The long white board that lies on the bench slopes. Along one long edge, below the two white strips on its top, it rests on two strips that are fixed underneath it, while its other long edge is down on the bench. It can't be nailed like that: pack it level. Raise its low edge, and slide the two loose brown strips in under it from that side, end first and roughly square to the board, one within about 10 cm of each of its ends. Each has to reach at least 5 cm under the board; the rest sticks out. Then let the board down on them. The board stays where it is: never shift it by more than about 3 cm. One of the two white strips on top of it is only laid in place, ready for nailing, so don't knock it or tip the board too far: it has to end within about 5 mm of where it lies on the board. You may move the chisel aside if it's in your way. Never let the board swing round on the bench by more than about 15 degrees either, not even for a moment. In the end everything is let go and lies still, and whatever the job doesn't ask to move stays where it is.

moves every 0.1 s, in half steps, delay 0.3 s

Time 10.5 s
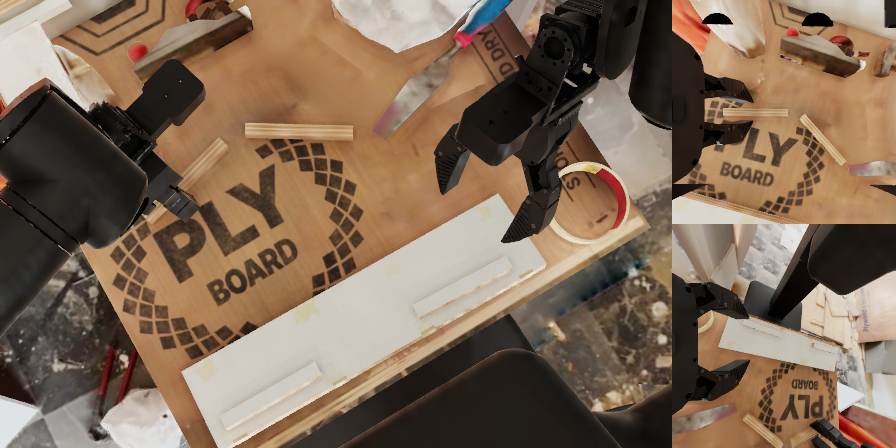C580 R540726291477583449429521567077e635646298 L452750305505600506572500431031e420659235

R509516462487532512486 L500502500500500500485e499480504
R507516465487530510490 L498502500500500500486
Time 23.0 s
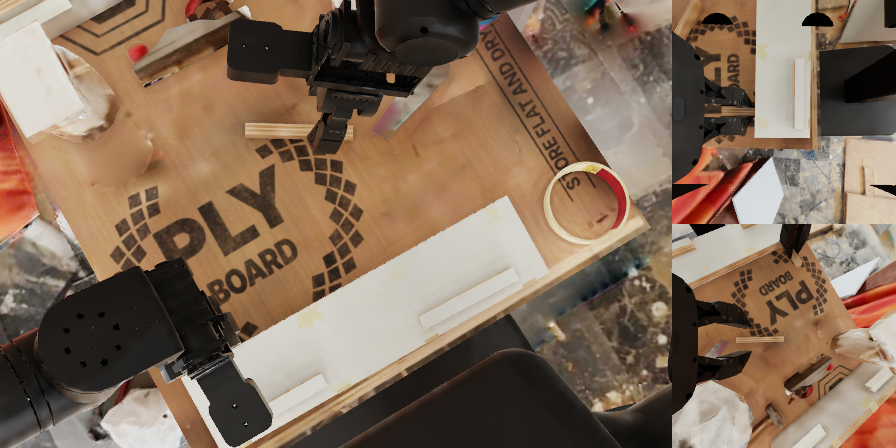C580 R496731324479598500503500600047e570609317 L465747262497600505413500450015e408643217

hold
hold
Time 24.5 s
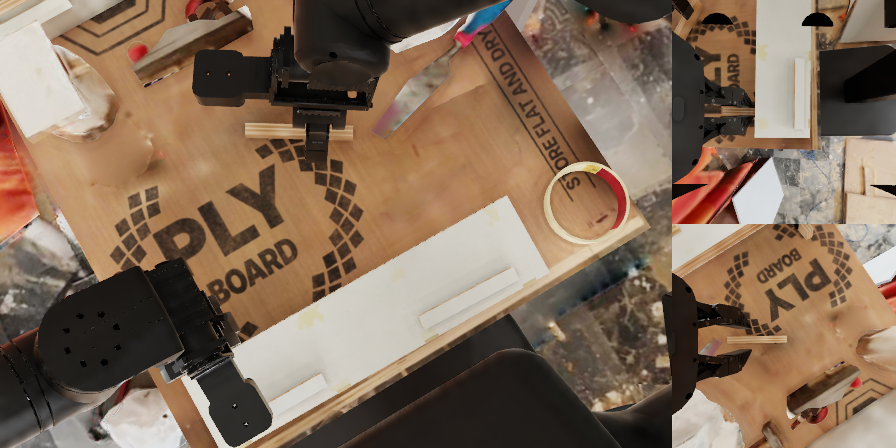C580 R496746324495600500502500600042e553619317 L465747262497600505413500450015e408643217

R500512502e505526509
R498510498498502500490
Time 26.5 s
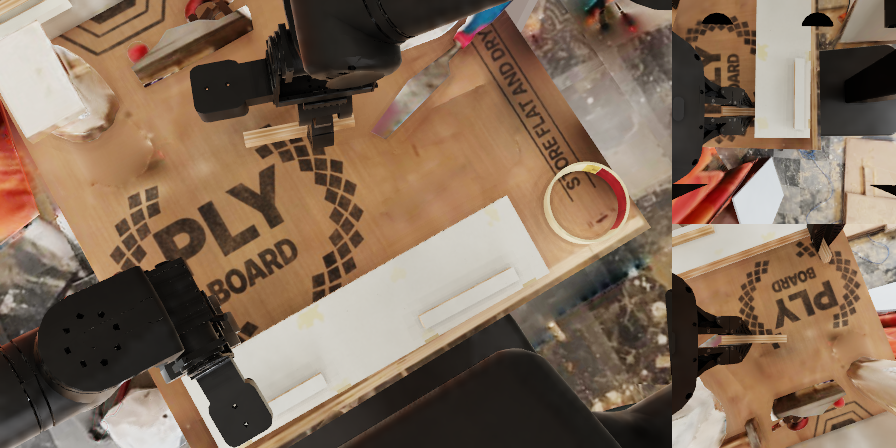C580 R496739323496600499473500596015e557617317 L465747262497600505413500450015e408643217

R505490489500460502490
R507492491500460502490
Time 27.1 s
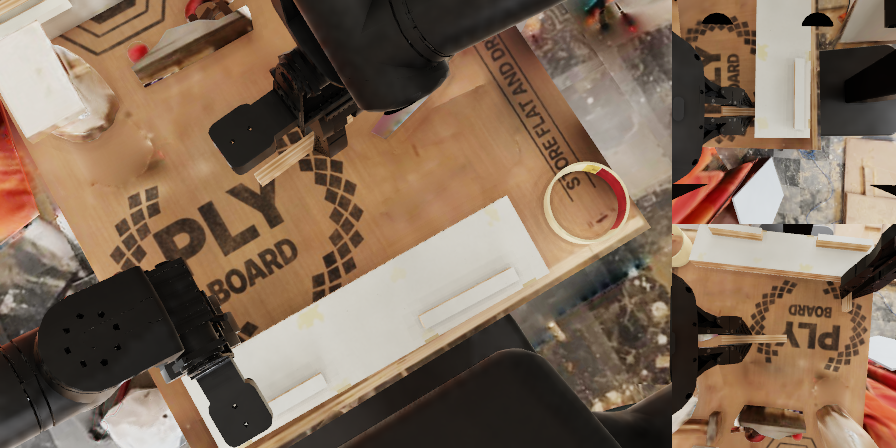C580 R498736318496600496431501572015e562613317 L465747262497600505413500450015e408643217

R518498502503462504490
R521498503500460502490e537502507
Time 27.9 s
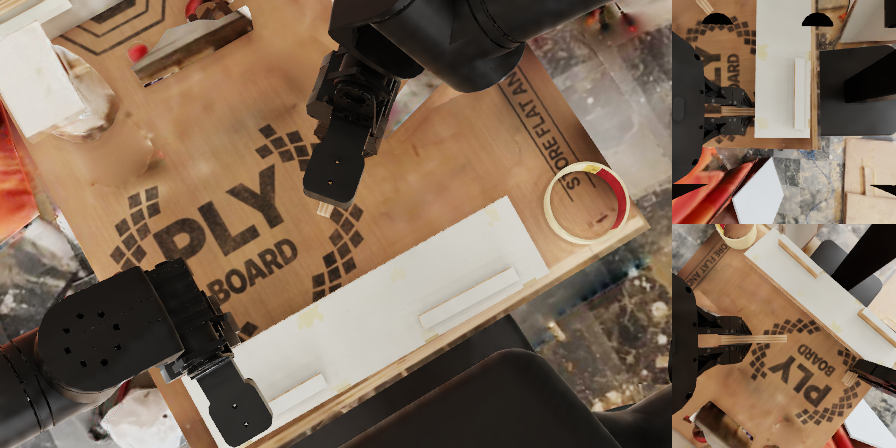C580 R507736317497600494403498524015e573611318 L465747262497600505413500450015e408643217

R539504517502462502490
R539506519502462502490
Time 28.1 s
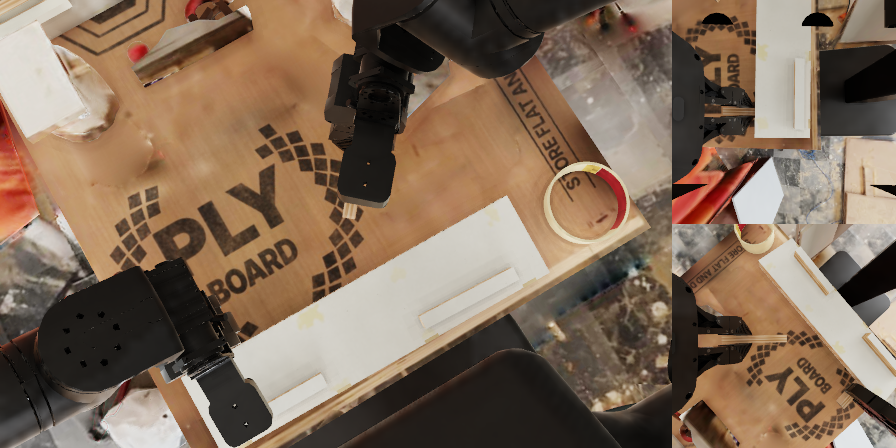C580 R513737317498600494400499506015e576611318 L465747262497600505413500450015e408643217

R539508517502462502490e531514504
R536514515502464502490e527516504
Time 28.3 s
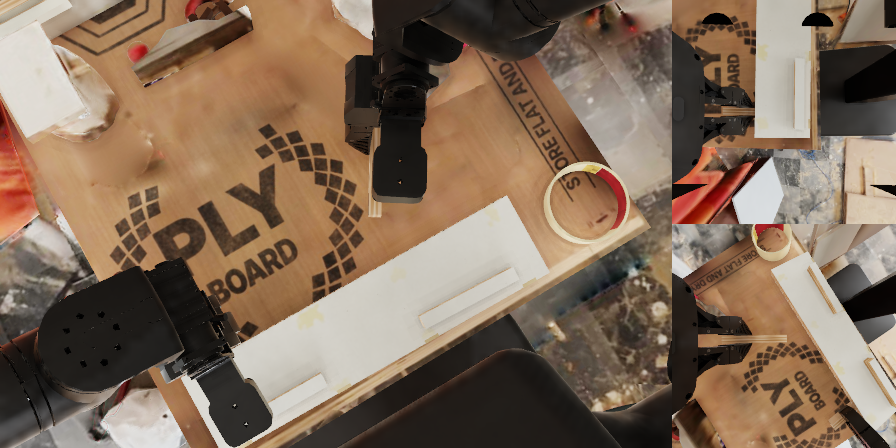C580 R517738318500600494400499491015e578611318 L465747262497600505413500450015e408643217

R538518509502464502490
R531522506502462502490
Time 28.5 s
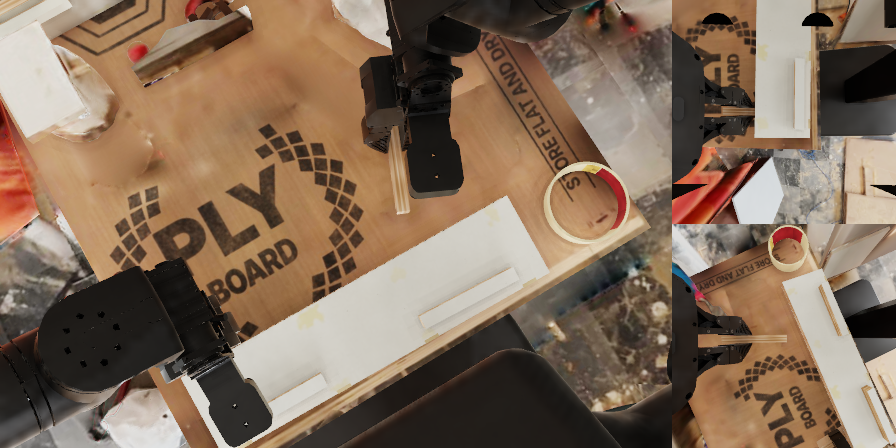C580 R521738319501600495402499479015e580612318 L465747262497600505413500450015e408643217

R525524503502462502490
R510526501506478503490
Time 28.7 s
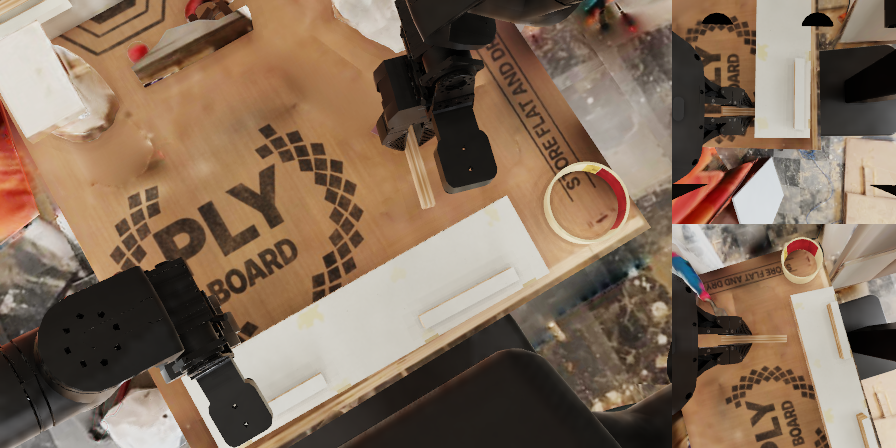C580 R526741320502600495407500463015e582613319 L465747262497600505413500450015e408643217

R500528498511494507490
R498522488505500505490
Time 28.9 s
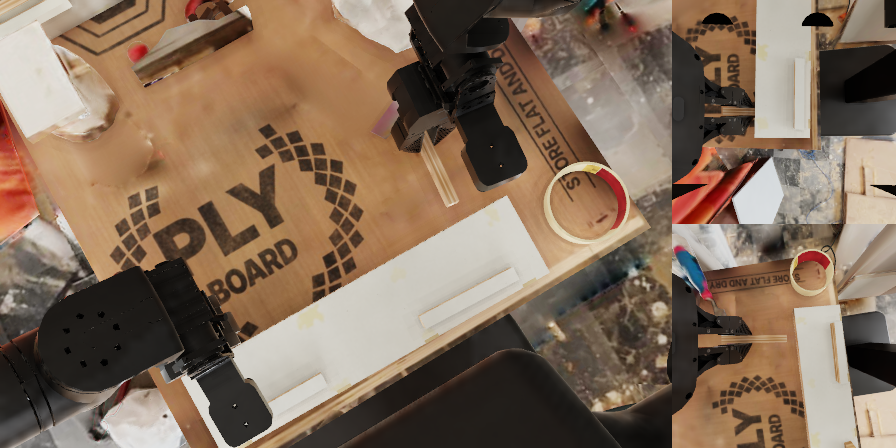C580 R529743320502600497412501452015e582614319 L465747262497600505413500450015e408643217

R502516482
R495510491
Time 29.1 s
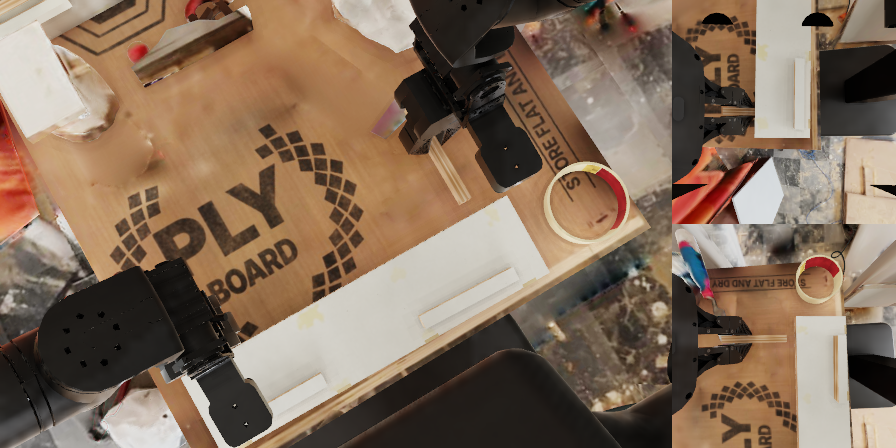C580 R530745321501600501413501450015e582615319 L465747262497600505413500450015e408643217

R497506490496502503490
R497502492
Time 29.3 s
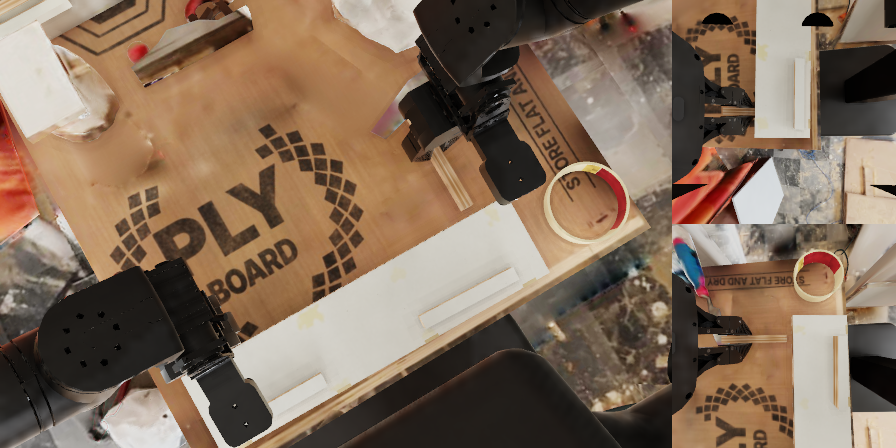C580 R531747318502600500413501450015e583615320 L465747262497600505413500450015e408643217

R497502492498502500490
R497502490498500500490
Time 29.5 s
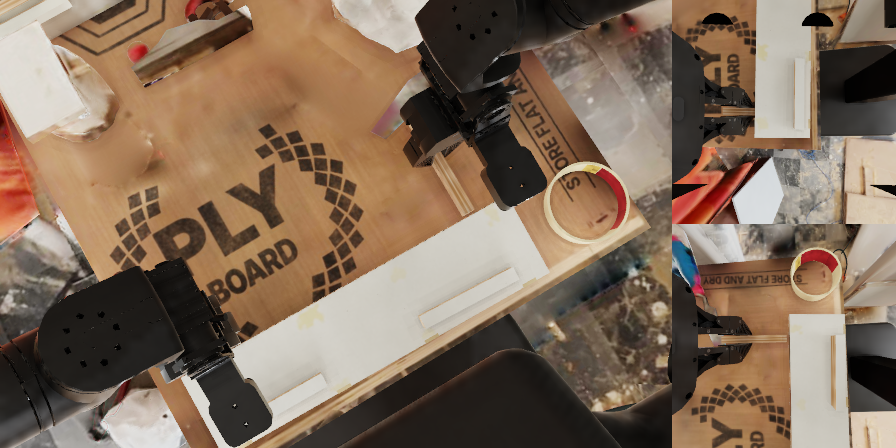C580 R532748317502600499413501450015e583616320 L465747262497600505413500450015e408643217

R497504490
R497502490498500502490
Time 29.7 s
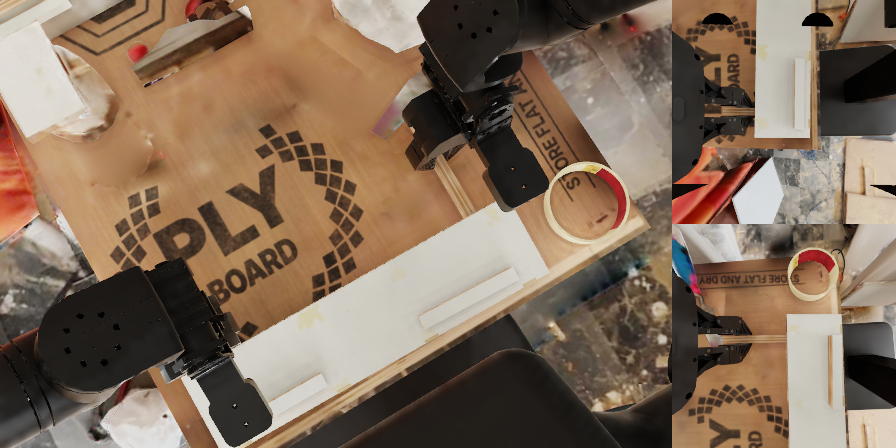C580 R532748316503600497413501451015e583616320 L465747262497600505413500450015e408643217

R496502497
R492500501
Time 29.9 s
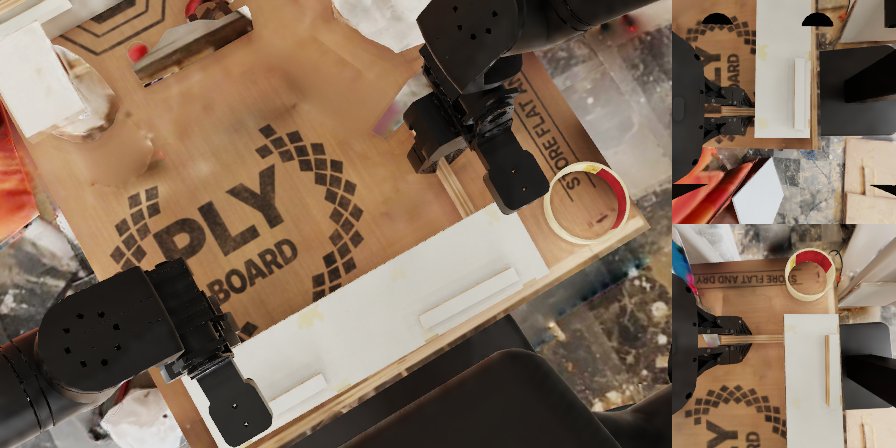C580 R533748315503600497413501450015e583616320 L465747262497600505413500450015e408643217

R490500501
R490500501
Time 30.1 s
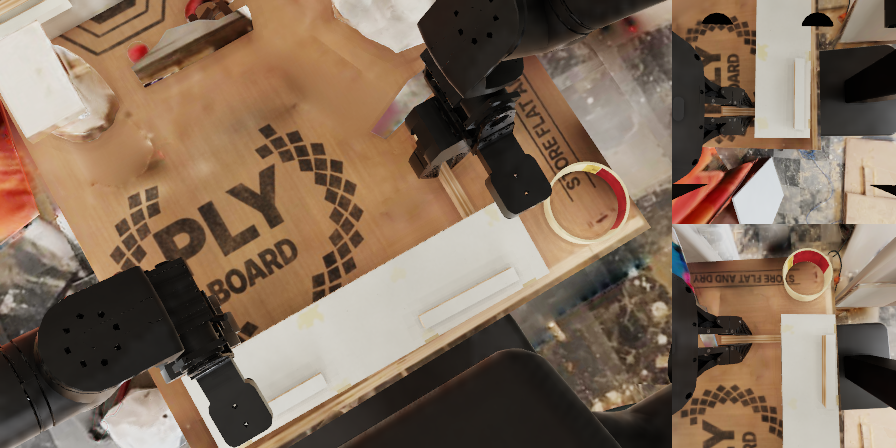C580 R533748314503600496413501450015e583616320 L465747262497600505413500450015e408643217

R490500503
R490500503
R490500503
R494500503
hold
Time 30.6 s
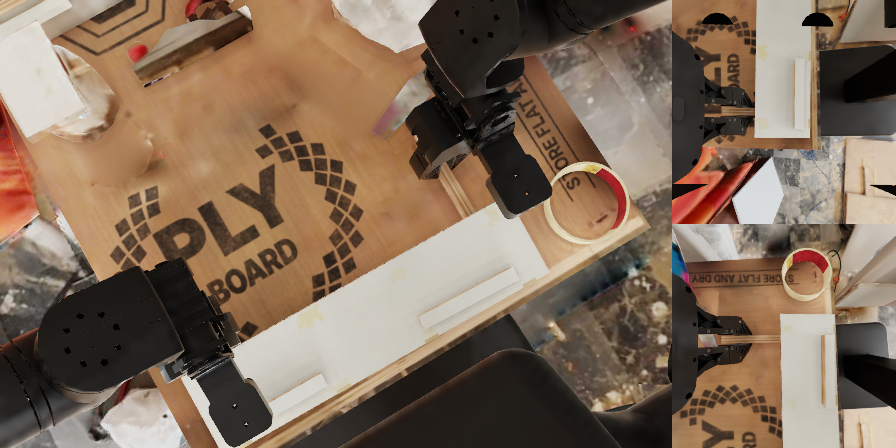C580 R533748314503600496413500451015e583616320 L465747262497600505413500450015e408643217

hold
hold
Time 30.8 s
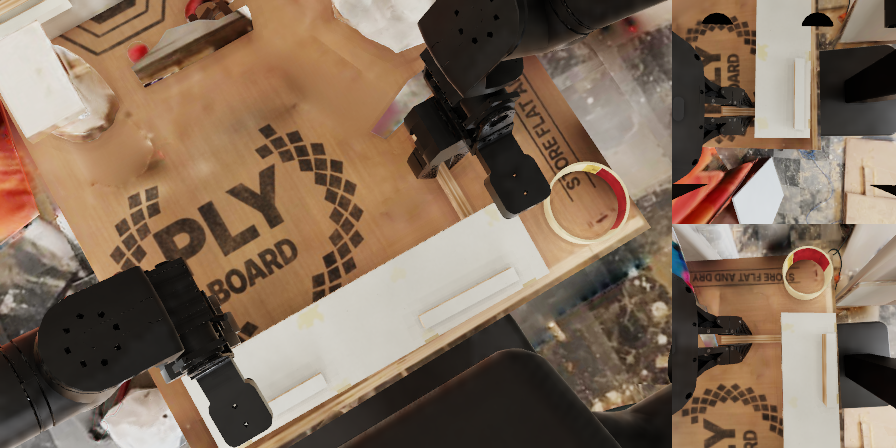C580 R532748314502600496413500451015e583616320 L465747262497600505413500450015e408643217

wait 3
R503500494
R508500487
R515500476
R518500471
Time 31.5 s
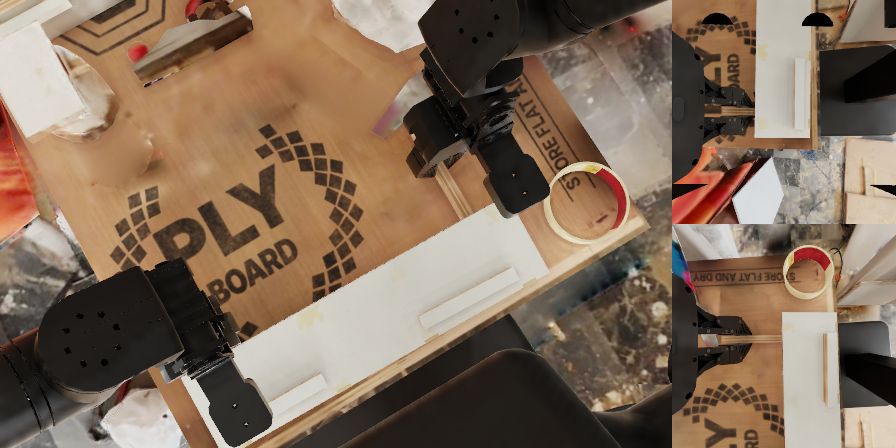C580 R532748314502600497413500451015e584617320 L465747262497600505413500450015e408643217

R520500467
R520500467
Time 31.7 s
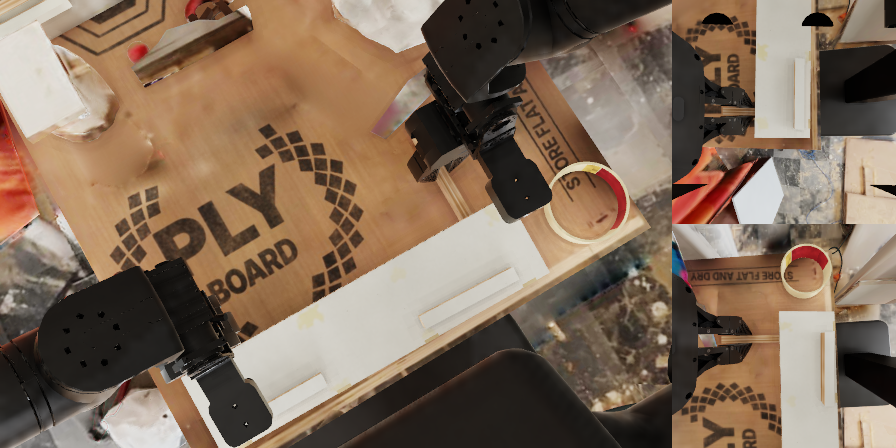C580 R533748312502600497413500451015e585616320 L465747262497600505413500450015e408643217

R518500471
R517500474
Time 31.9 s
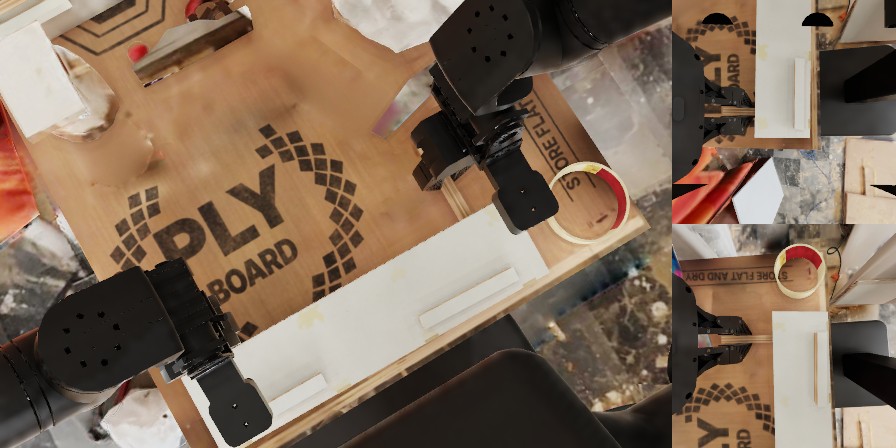C580 R535749309502600497413500451015e586616320 L465747262497600505413500450015e408643217

R512500484
R509500489
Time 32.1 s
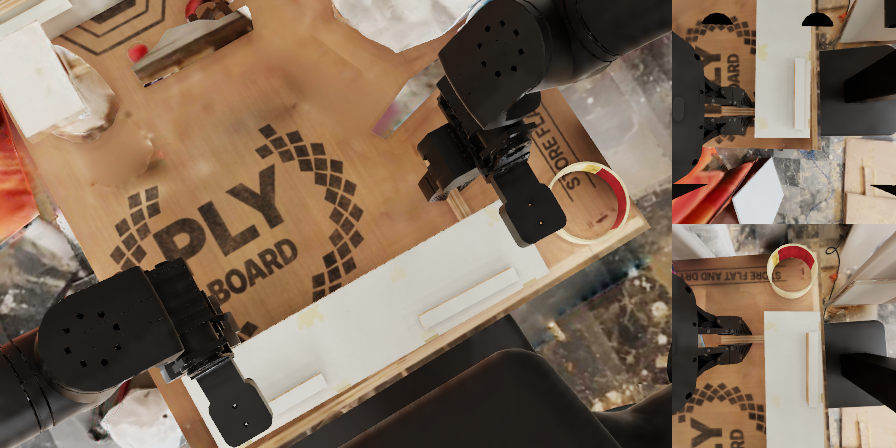C580 R536749306502600496413500451015e588616319 L465747262497600505413500450015e408643217

R507500493 L500500500498500498490
R505502495 L498506500491500495490
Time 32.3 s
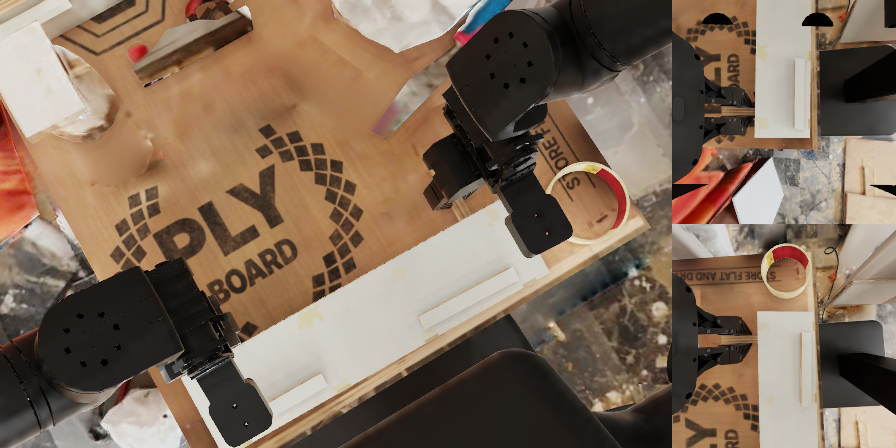C580 R537749304502600496413500451015e589616319 L465747262497600505413500450015e408643217

R504502499 L498512502489500493490
L497510504491500495490
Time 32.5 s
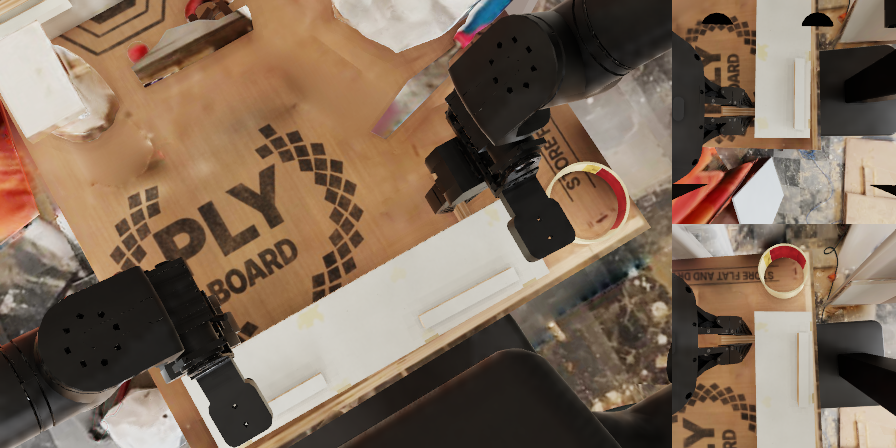C580 R538749303502600496413500451015e589616319 L465747262497600504413500451015e408643217

L499510504491500495490
L499512504489500493490
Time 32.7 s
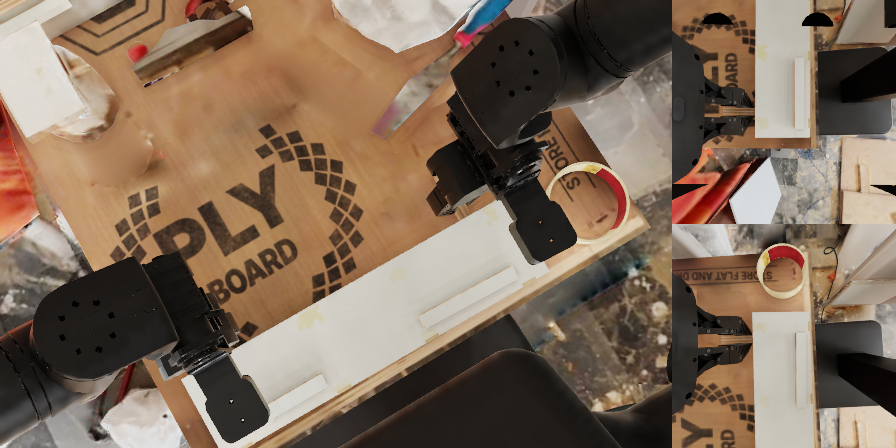C580 R538749303502600496413500451015e589616319 L465748262500600499413500451015e408644218

L498510502491498495490
L498506502
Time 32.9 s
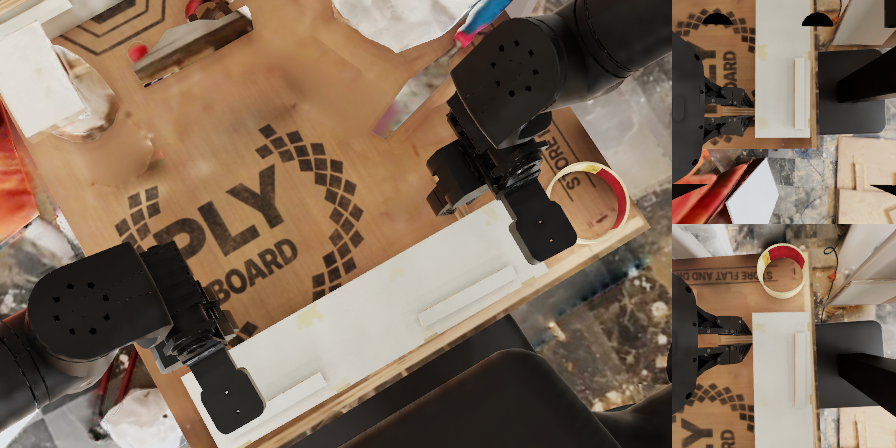C580 R538749303502600496413500451015e589616319 L465749262502600496413500451015e409644220

hold
hold
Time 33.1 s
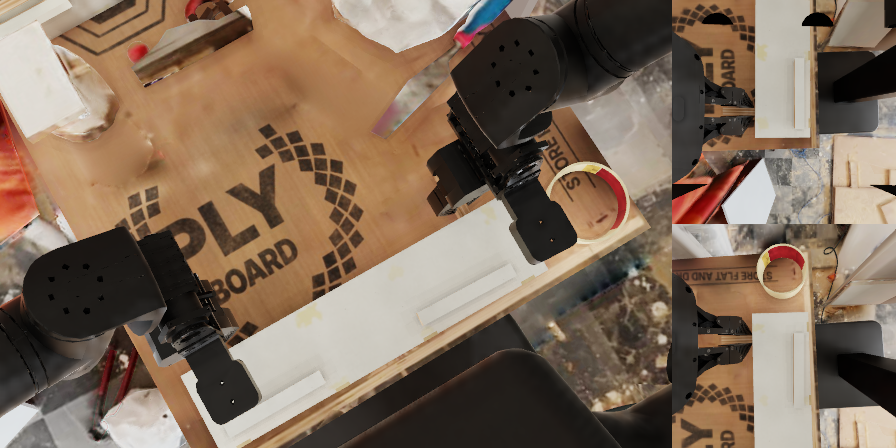C580 R538749303502600497413500451015e589616319 L464750262503600494413500450015e409645220

hold
hold
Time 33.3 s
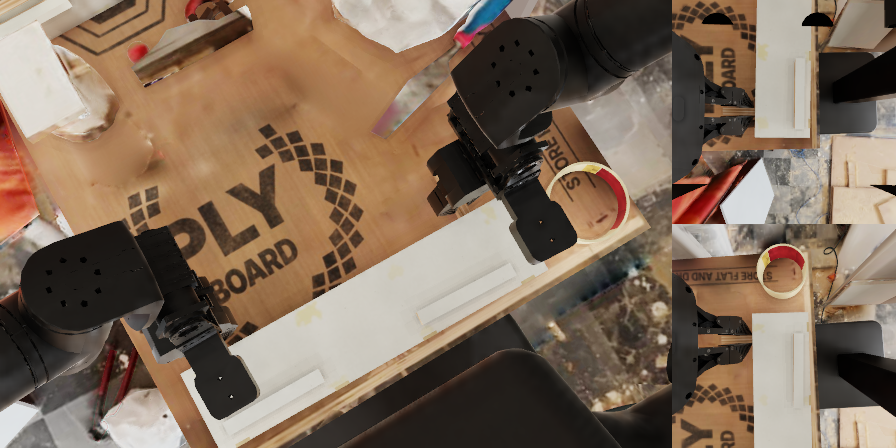C580 R538749303502600497413500451015e589616319 L464750262503600493413499450015e409645221

R500502498500500500514 L500502500498500498514
R500502498500500500507 L500502500498500498508
R500500500500500500527 L500500500500500500528
R500500500500500500522 L500498500500500500522
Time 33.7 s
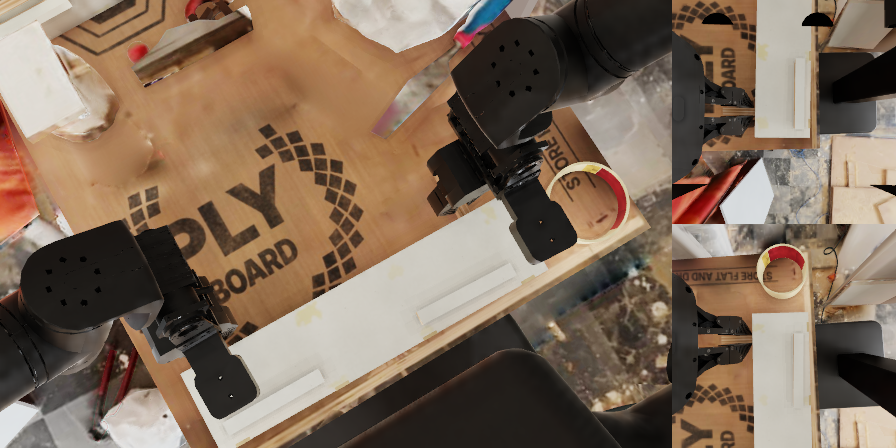C580 R538749303502600496413500451018e589617319 L464750262504600493413500450018e409645221

R500484500500500500527 L500484500500500500527
R500470500500500500517 L498470500500500500517
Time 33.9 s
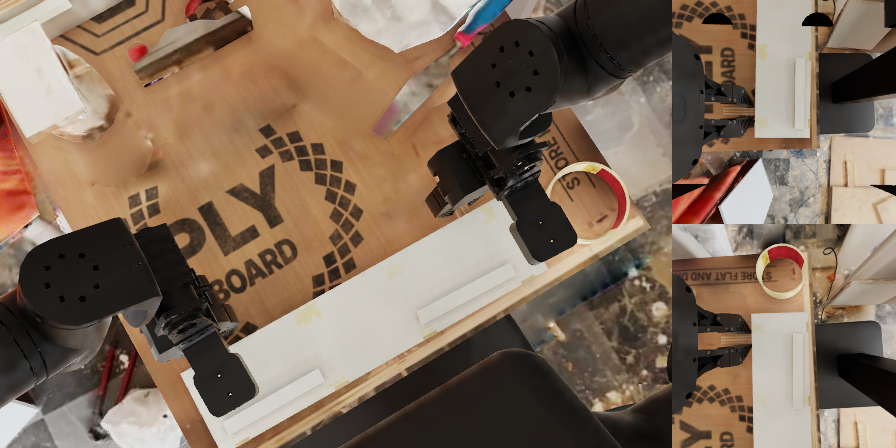C580 R538749303502600496413500451031e589617319 L465750262504600493413500450032e410645221

R497450504500500502515 L497452504500500500516
R495440507500500502509 L495440507500500500509
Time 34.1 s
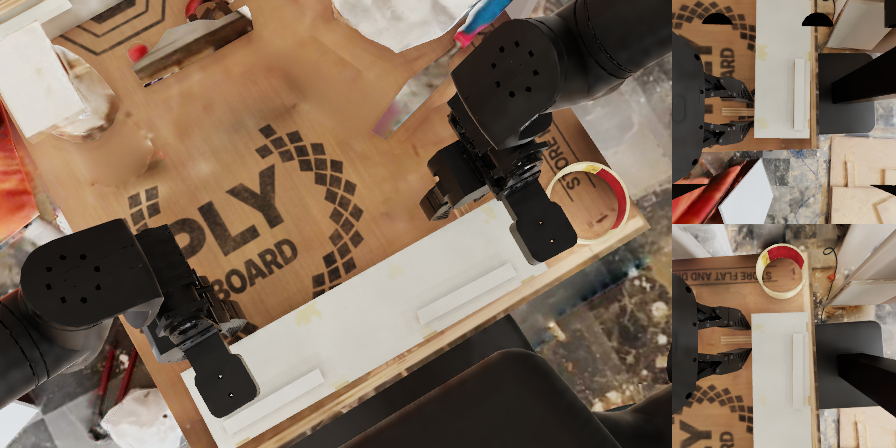C580 R539749303502600496413500451043e589616319 L465750262504600492413500450043e409644221

R491448509500500502505 L495448511502500500506
R493462509 L495462509
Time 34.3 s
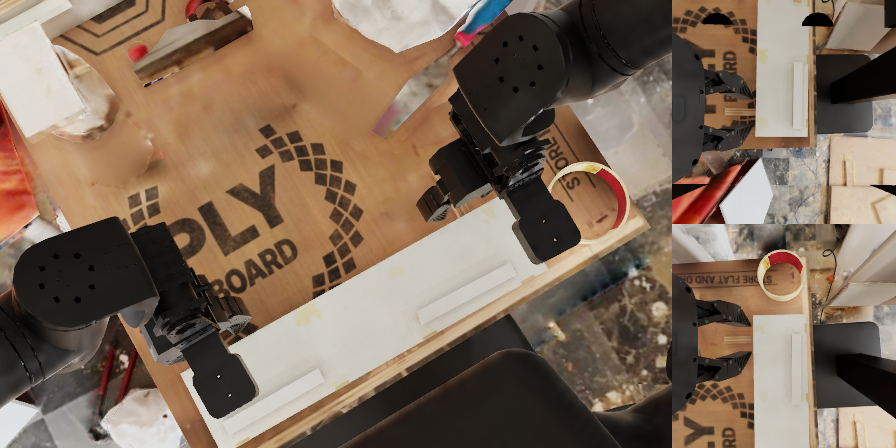C580 R539744303502600496413500451053e591613318 L465745262504600492413500450054e409642220

R497480506 L496482503
R497492504 L496492503
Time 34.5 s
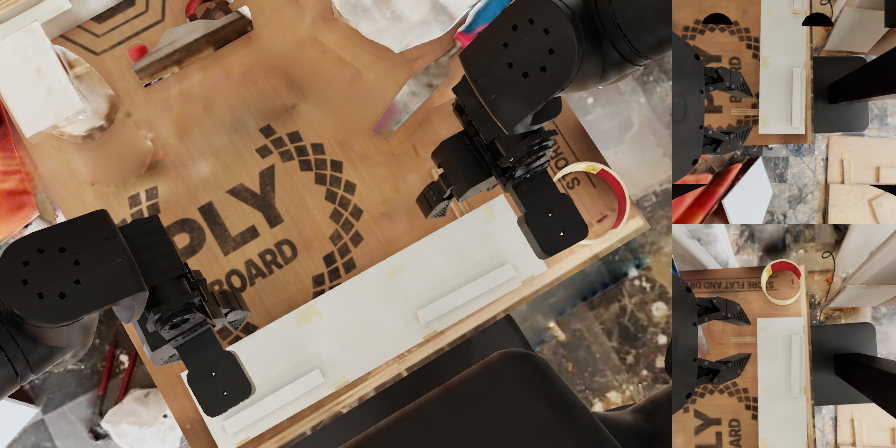C580 R538739303502600496413500451058e593610316 L464740263504600492413500450058e409640219

L498498498
hold
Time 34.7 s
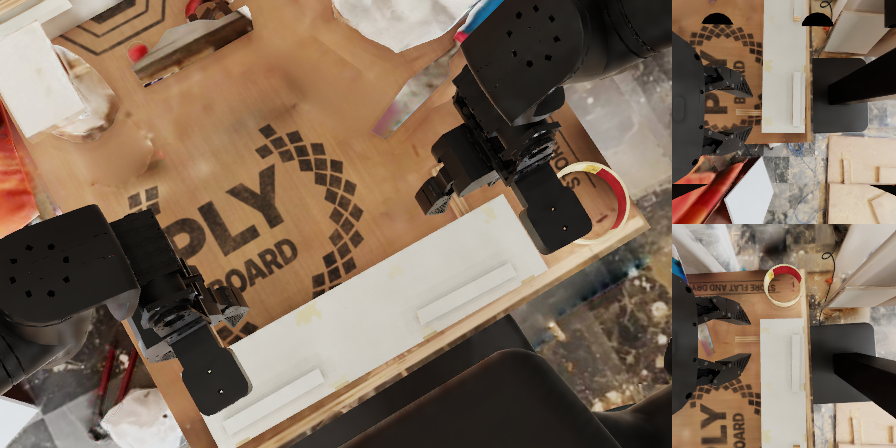C580 R538736304502600496413500450058e594609315 L464737264504600493413500450059e408639218

hold
hold
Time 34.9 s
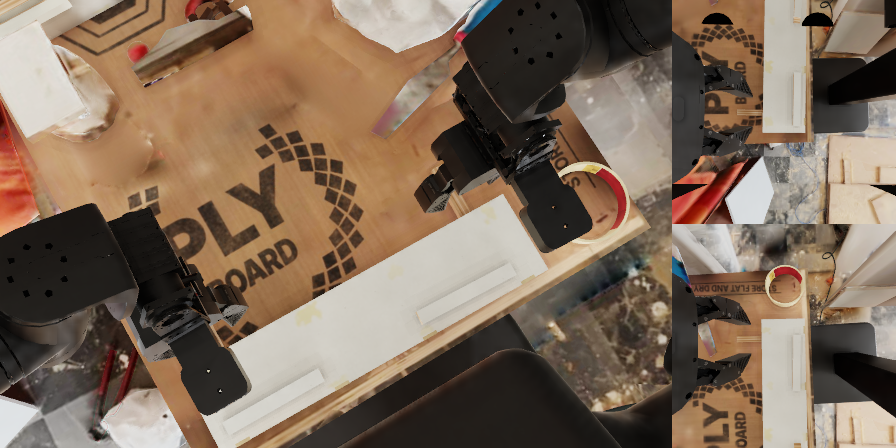C580 R538736304502600496413500450058e594609315 L464737264504600493413500450059e408639218

hold
hold
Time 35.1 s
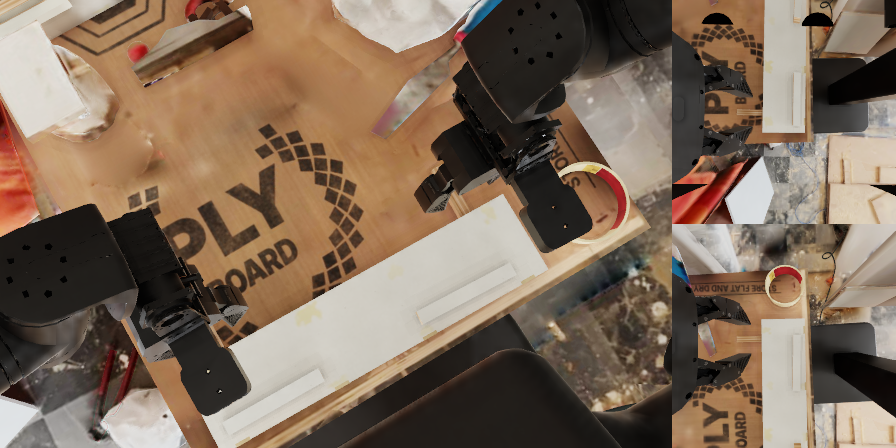C580 R538736304502600496413500451058e594609315 L464737264504600493413500450059e408639218

hold
hold
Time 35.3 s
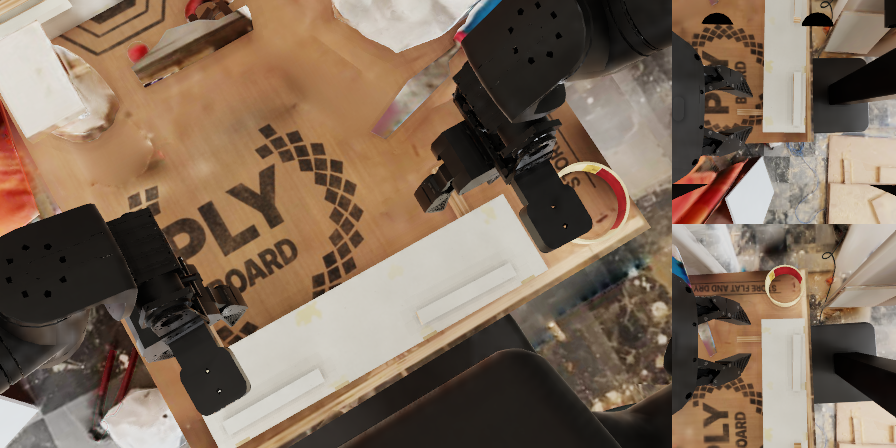C580 R538736304502600496413500451058e594609315 L464737264504600493413500450059e408639218

hold
hold
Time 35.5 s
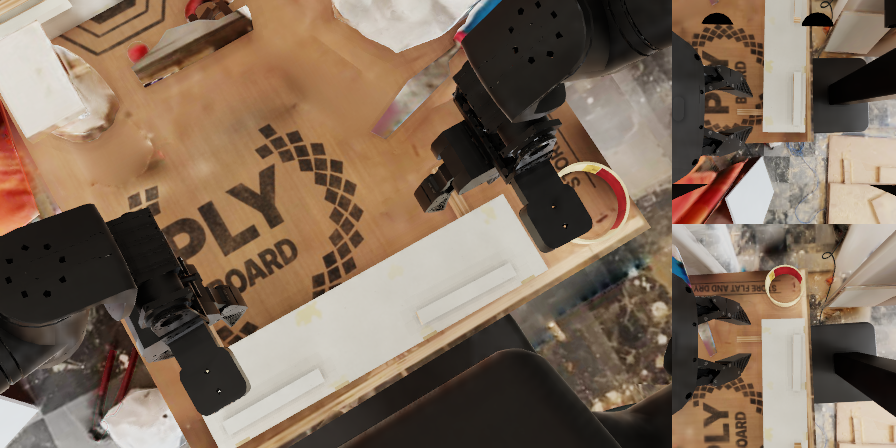C580 R538736304502600496413500451058e594609315 L464737263504600493413500450059e408639218

hold
hold
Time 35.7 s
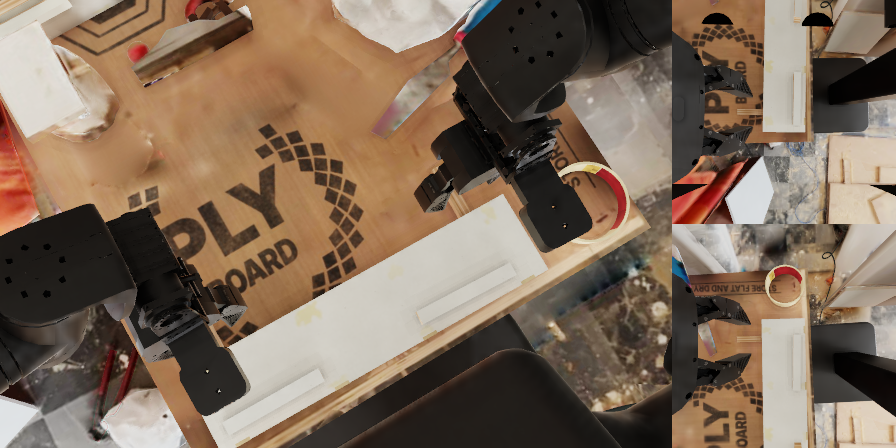C580 R538736304502600496413500451058e594609315 L464737263504600493413500450059e408639218

done
